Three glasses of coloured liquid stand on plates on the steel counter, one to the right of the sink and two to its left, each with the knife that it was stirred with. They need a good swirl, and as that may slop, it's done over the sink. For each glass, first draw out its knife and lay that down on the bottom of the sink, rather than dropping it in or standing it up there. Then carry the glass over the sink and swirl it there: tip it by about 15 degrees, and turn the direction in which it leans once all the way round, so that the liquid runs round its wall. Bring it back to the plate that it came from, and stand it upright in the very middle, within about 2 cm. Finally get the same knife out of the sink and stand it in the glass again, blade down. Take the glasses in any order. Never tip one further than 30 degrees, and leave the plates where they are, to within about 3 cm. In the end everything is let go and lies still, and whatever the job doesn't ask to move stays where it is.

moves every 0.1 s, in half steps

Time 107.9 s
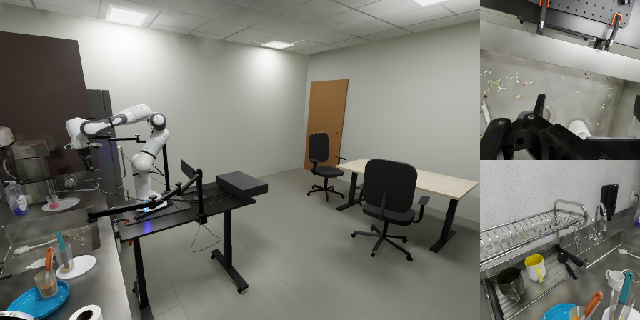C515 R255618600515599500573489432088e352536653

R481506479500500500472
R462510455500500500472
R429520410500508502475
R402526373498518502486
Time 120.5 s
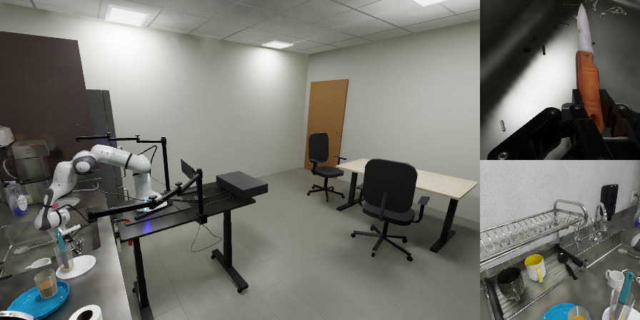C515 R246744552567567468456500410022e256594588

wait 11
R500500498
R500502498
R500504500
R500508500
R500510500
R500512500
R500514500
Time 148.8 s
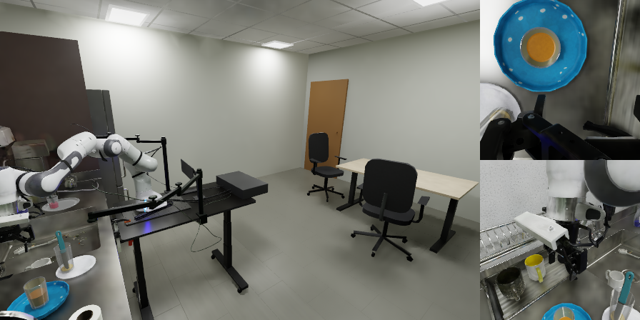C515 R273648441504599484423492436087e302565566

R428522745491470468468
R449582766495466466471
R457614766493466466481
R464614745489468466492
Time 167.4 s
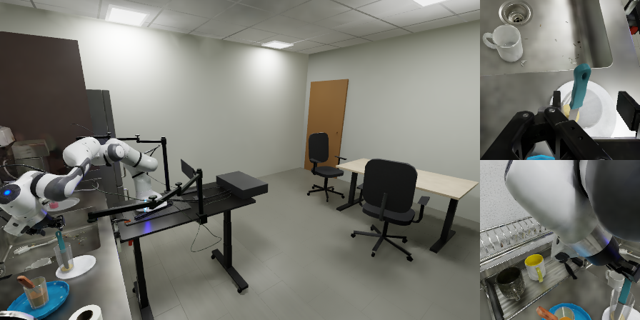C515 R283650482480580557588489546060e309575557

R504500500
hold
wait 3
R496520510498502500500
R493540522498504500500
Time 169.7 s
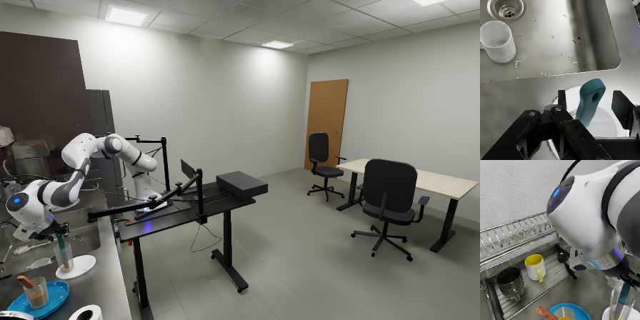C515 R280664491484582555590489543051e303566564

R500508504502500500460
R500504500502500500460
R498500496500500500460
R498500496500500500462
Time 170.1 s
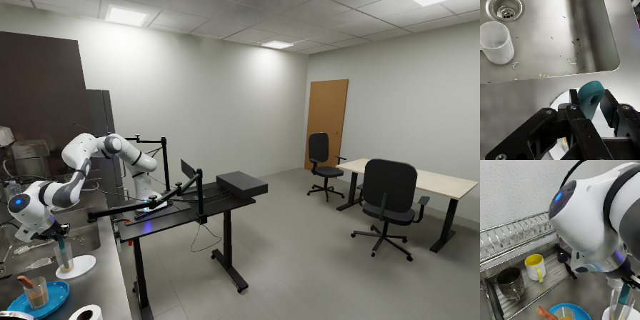C515 R280665492484581556590489543028e303566564

R498500496500500500472
R498500496500500500479
R498500496500500500479
R498500496500500500479
R498500496
R498500496
R498500496
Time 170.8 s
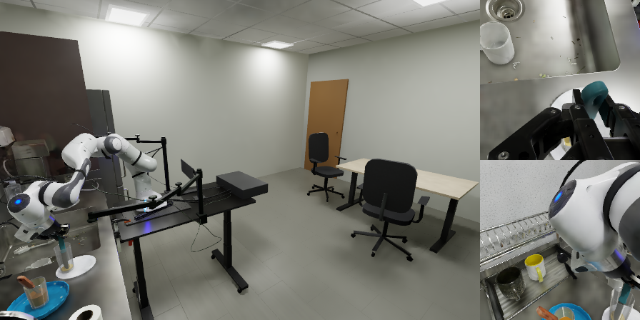C515 R280665492484581556590489543021e303566564

R500500496
R498480498
R496462502
R490416508
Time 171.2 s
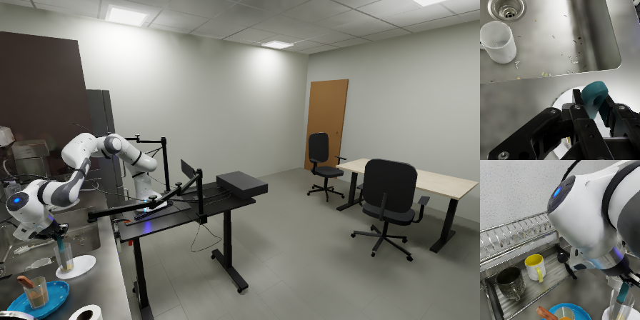C515 R280664491484582555590489543021e303566564

R487372518
R483330527
R483308531
R481336533
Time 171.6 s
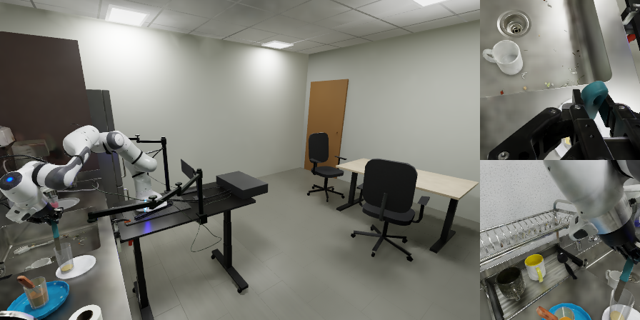C515 R277644492483582555590491542021e305560568

R479376531
R447448546506498496490
R418500561506498496490
R385552584500498494490
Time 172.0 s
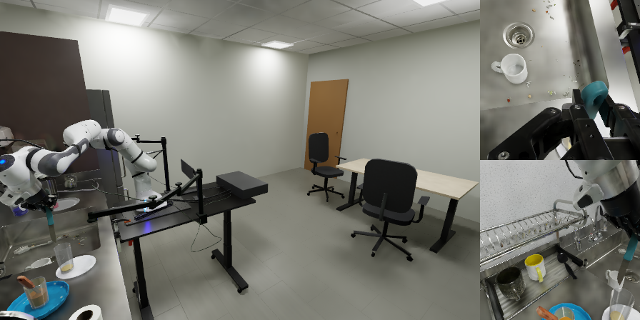C515 R271629495483582554590490542021e304555573

R363584601492496492490
R366606615480494491490
R382616626470492487490
R408622631461492483490
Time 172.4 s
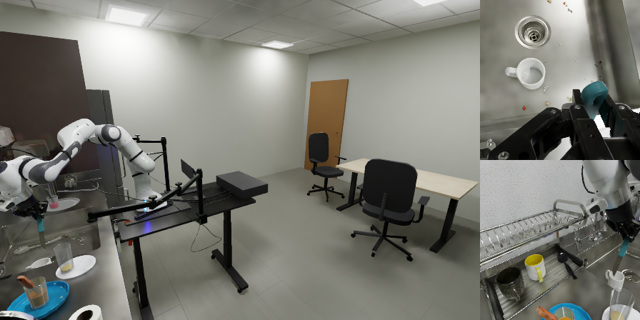C515 R245647507489589544589490544021e295549583

R430626632455492481490
R448632630451492480490
R460636623447492478490
R472642615445490476490
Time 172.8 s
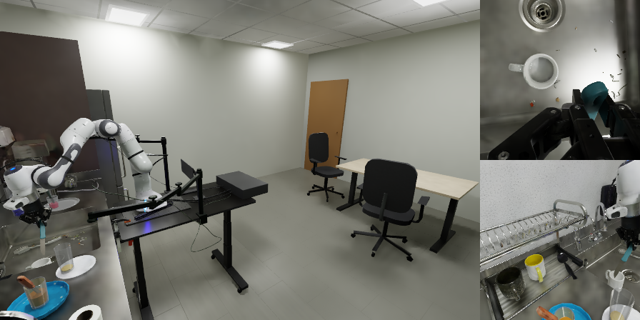C515 R231669523500598518588492547021e289543597

R478646607443490476490
R485650597445490478490
R491656584445490478490e404544549
R496666568445490476490
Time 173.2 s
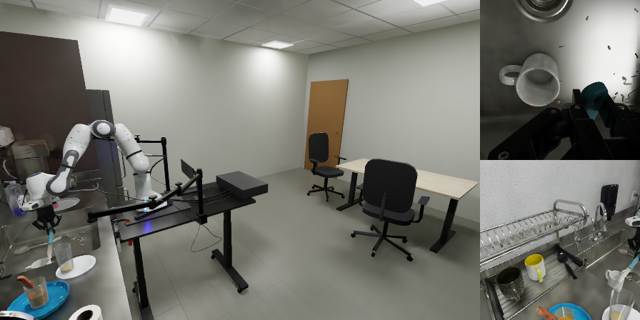C515 R226689538510599493586495550021e281545604

R500676556445490476490
R501684540447490476490
R501690526449492478490
R500680504453494480490
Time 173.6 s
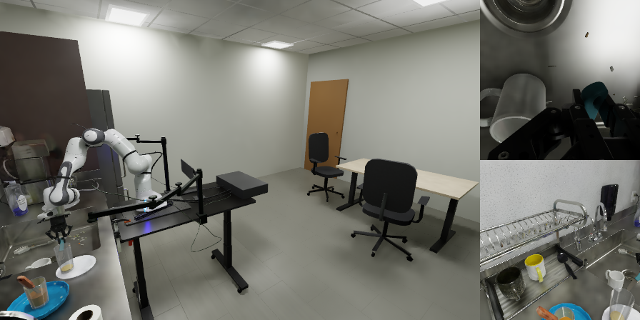C515 R225719552525592469584496554021e258565618

R497668482457496483490
R495634464468496489490
R495604456478496495490
R494568454484496501490
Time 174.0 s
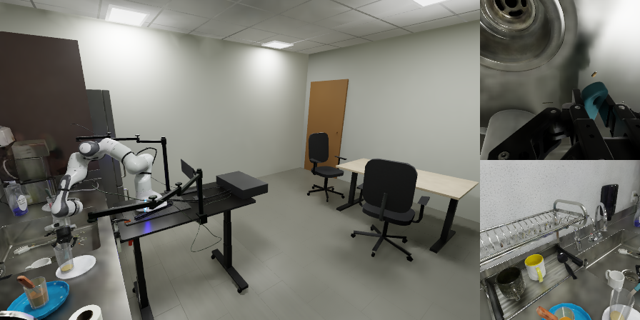C515 R226741554531585457584496554021e246587628

R495542458490494502490
R497518466492494504490
R497506472494494504490
R501498476494494504490
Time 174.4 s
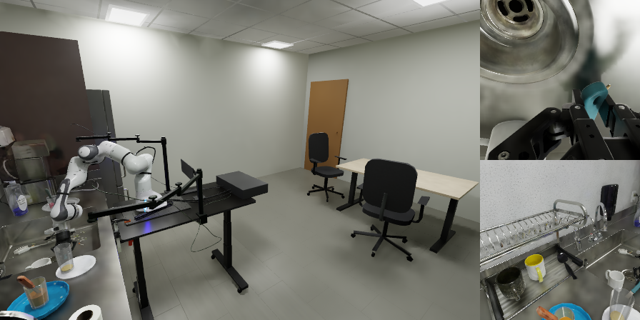C515 R225745552530584456584498553021e244593627

R503496478496494502490
R505494478496494502490
R507496478496494502490
R507496482496494502490
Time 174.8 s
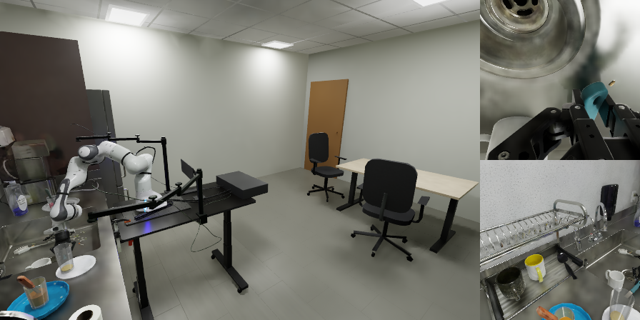C515 R225744550530584455584499554021e244593627

R504500488
R502502496
hold
hold
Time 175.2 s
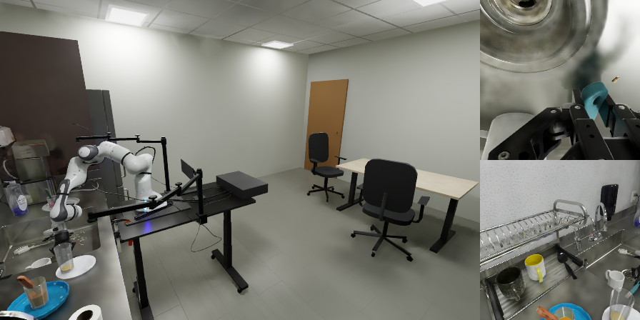C515 R225745549531584455583500556021e244593627

hold
hold
hold
R500498502500500500525
R500498502500500500525
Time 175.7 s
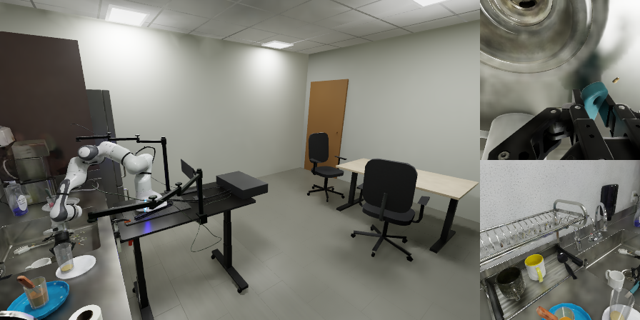C515 R225745549531584455583500556026e244594627

R500498502500500500524
R500498502500500500516
R500498502500500500506
hold
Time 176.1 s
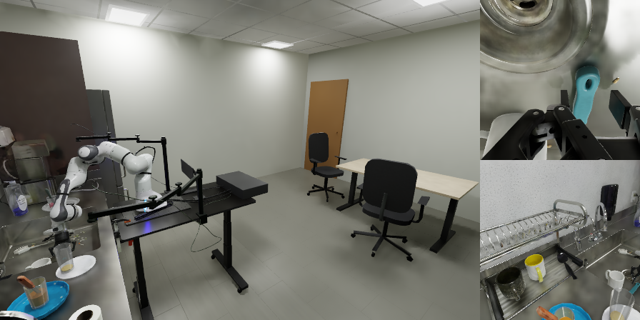C515 R225745549530584455583500556046e244593627

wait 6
R496472506
R492446514
R500404508506502502500
R514370504512506506500
R543340479524512509540
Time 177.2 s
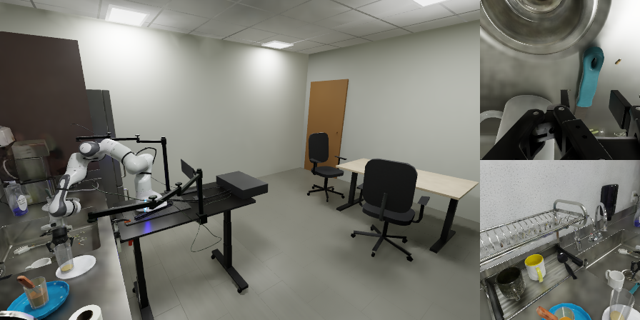C515 R222737548528584454583502555046e245587629

R567324460535518515540
R586324443547524520539
R596326437553528524529
R590340441555530526520
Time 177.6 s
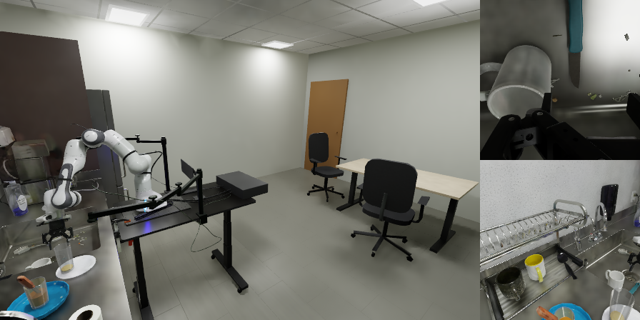C515 R234713536518594470588499548082e263561610

R561372462541526523511
R555378464539528521500
R534414489528522511500
R543410479536526513500
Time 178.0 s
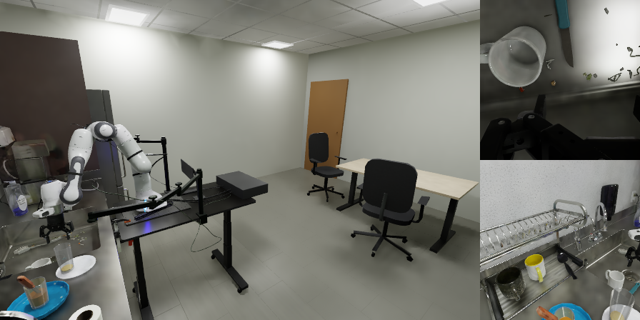C515 R243697528505599487592501539088e287546595

R559398458545530515500
R580382429553534516500
R591366403555536516500
R594366393555536516500
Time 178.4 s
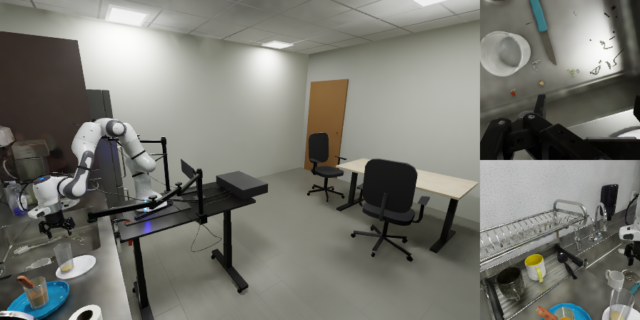C515 R257682518499599512596498527088e302542590

R588376391555536516500
R588394385551532514500
R592412375546530512500
R598446369536524509500
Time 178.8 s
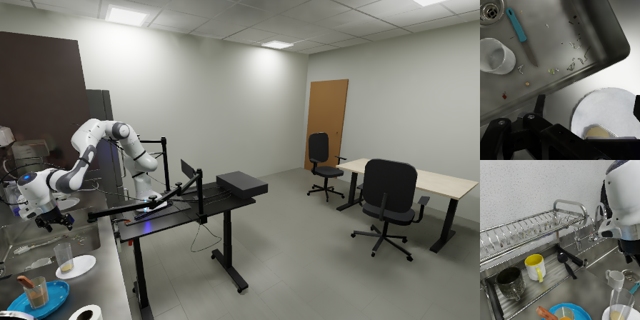C515 R273663503496594535599499513088e309545582

R602474367526518505500
R579510395516512503500
R556532424510510502500
R531530457506508500500
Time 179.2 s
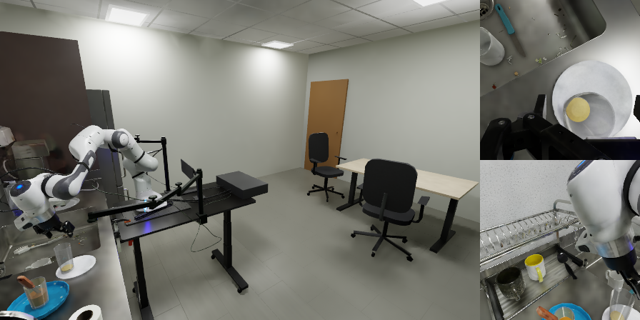C515 R284664489495591542599501510088e311556570

R515516475506508498500
R510500488504508498500
R512490490504508498500
R512488494502508498500
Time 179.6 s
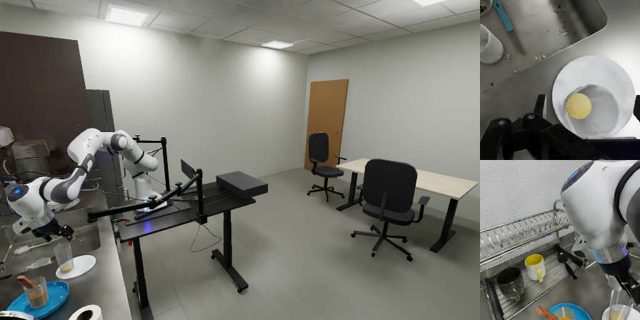C515 R284666487495590543600501510088e310559567

R514490494502506498500
R514494496502506498500
R512500496
R508502498
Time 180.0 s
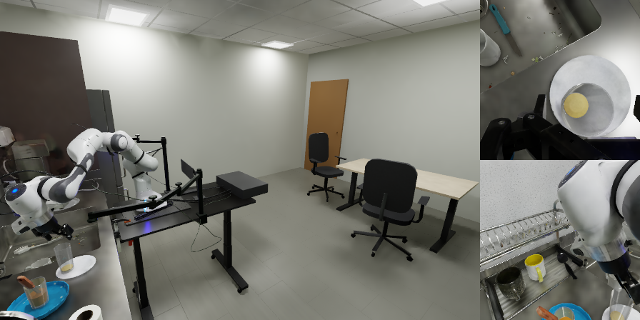C515 R285664487497590544600500507088e310559567

R506504498
hold
hold
hold
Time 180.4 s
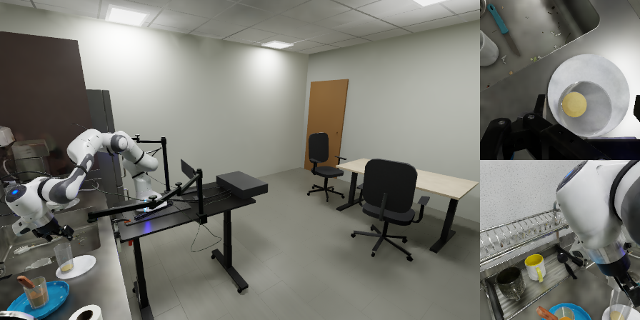C515 R286665487497590544600500507088e310560566

R498496502
R498498502
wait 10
R500526502
R500556502
R500576502
R498592498
R498582494
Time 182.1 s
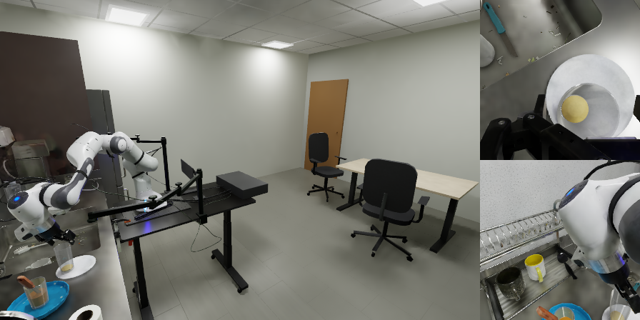C515 R286673488497589545600499507088e310562565

R498568492
R498544490
R498526490
R496516490496500502493
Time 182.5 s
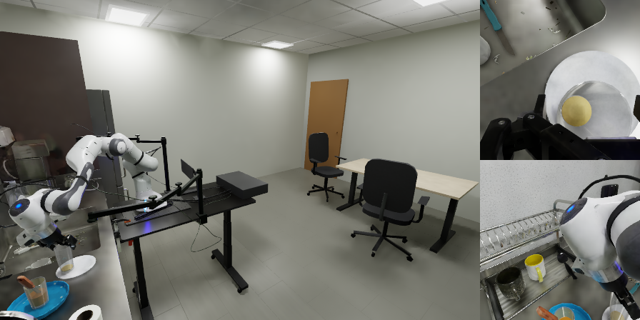C515 R286678488498589546600499507088e310565563

R496512490496500502493
R496512490496500502495
R496512490
R498512492
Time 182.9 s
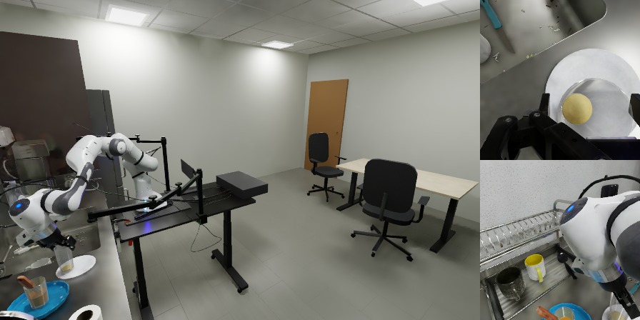C515 R286679487497589545600500507081e310565563

R498510494
R498508498
R498504500
hold
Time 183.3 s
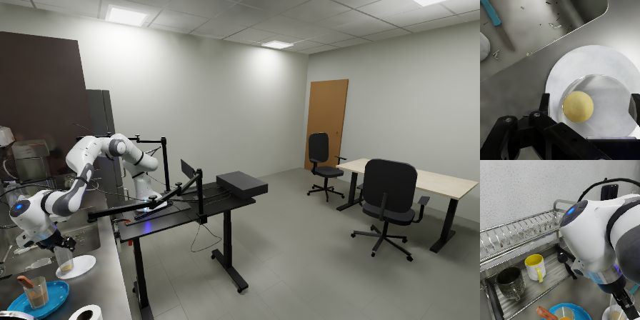C515 R286680487497590544600500506081e310566563

hold
R498498500500498500460
R498498500500498500460
R498498500500498500460
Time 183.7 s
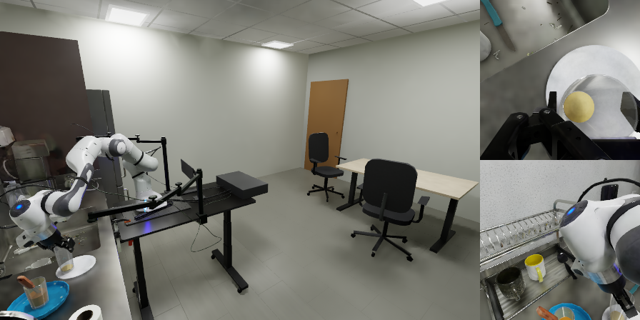C515 R286680487497590544600500507068e310566563

R500498500500498500460
R500498500500498500460
R500498500500498500460
R502498500500500500460
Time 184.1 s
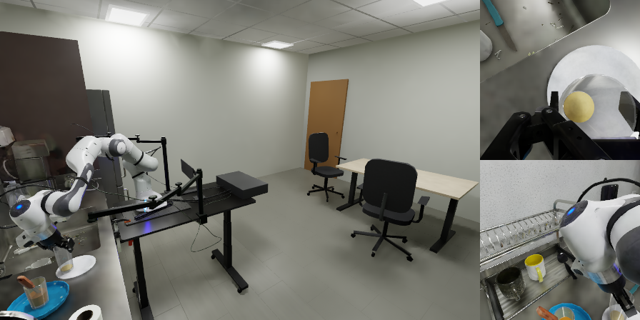C515 R286680487496590544600501507064e310565563

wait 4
R502480500
R502462500
R500434502
R498408506
R475410541
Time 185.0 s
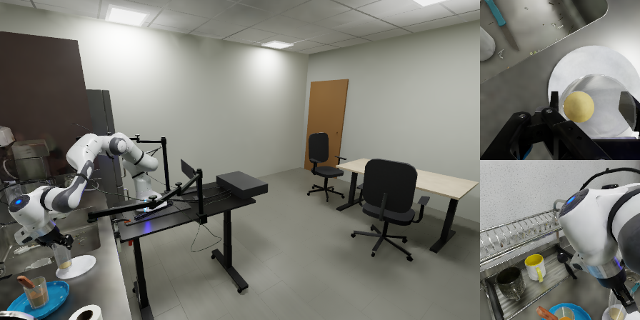C515 R285674486496590543600501507064e310563565

R452422572
R420448615
R399470647
R389486662
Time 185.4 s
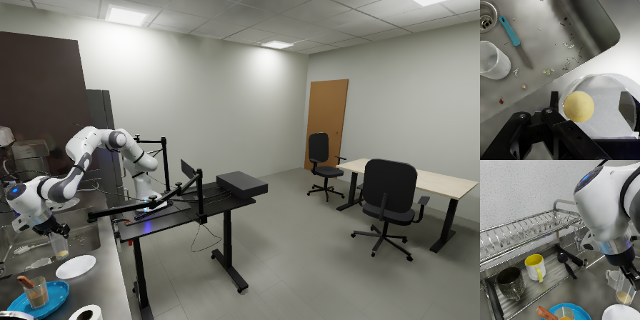C515 R273667499496590544600501506064e307554572

R390496668
R396500668
R399500663
R401500659
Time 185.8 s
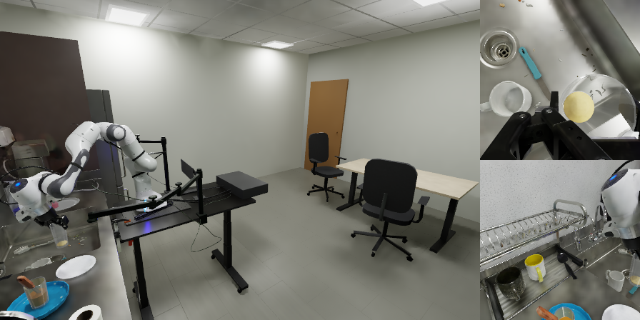C515 R255669522497589545600501506064e303546583

R403502655
R418498633
R432496612
R462492569
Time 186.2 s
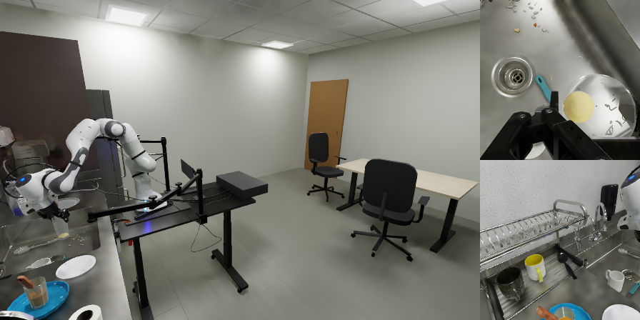C515 R241671542497589545600500506064e300542591

R485488535
R498486510
R500486502
R500488500
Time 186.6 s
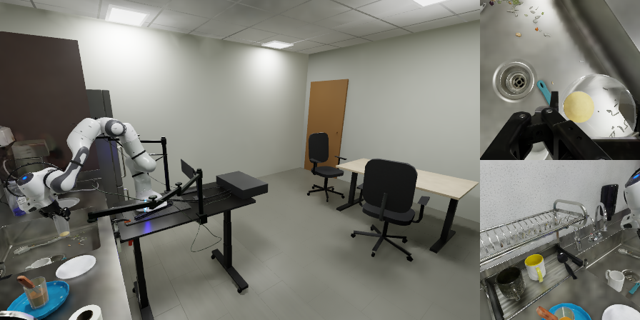C515 R241671544497589545600500506064e300540593

R498488502
R498488502
R498492502
R498494502
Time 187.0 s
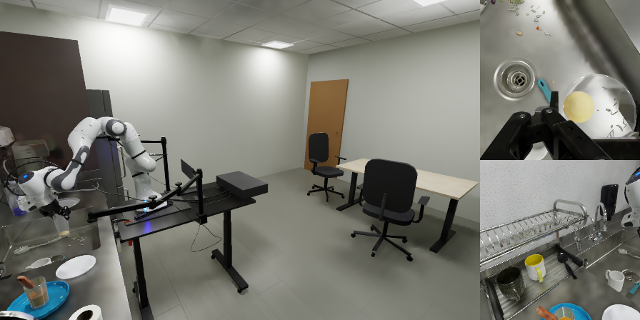C515 R241669544497590544600500507064e301540594

hold
hold
hold
hold
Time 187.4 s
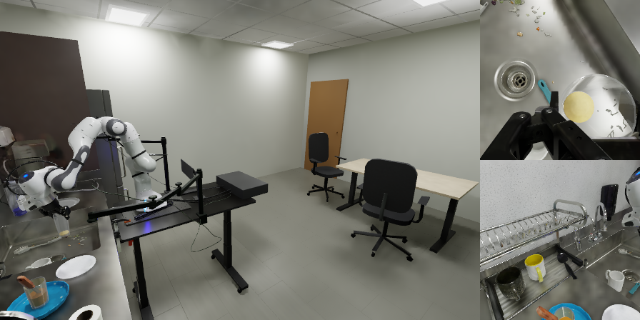C515 R240669544497590544600500507064e301539594

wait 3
R471506483489500516490
R443510468479500535490
R442514448467502537490
R458516435457502529490
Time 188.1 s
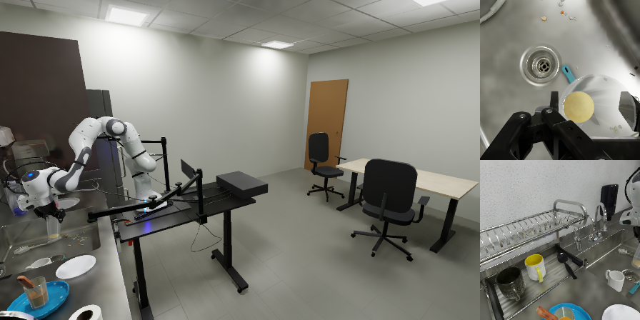C515 R232671538483593533599515508064e301539595

R504516440460502503490
R540514451465500481490
R571508472479500461490
R583502483486498450490
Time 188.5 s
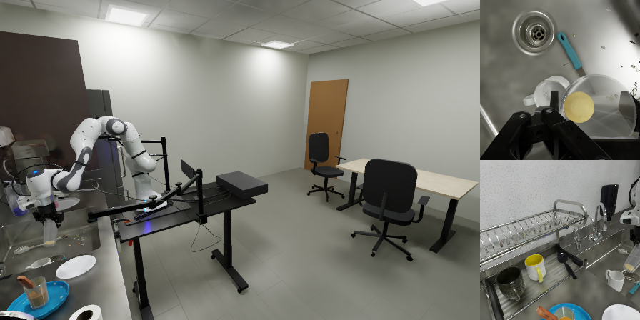C515 R237675531490598517599509507064e301539596

R586492505500496448490
R587484523512496448490
R577474537524496451490
R568466546531496455490
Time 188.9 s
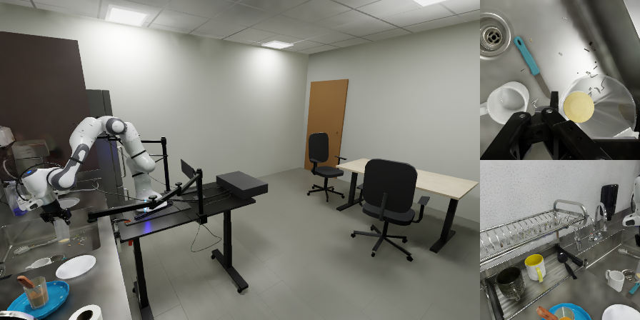C515 R249674536512596525598485510064e300539597

R548460554539496465490
R532458559545496472490
R508460560550496486490
R488462560552496498490
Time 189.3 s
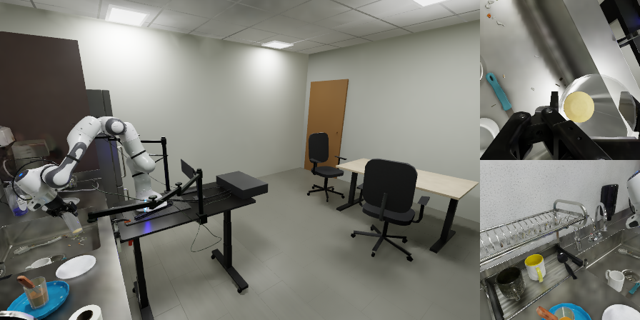C515 R253667548521587545596473509064e300539596

R470466553551496514490
R457468545549498524490
R445472534541498535490
R437476524533498543490
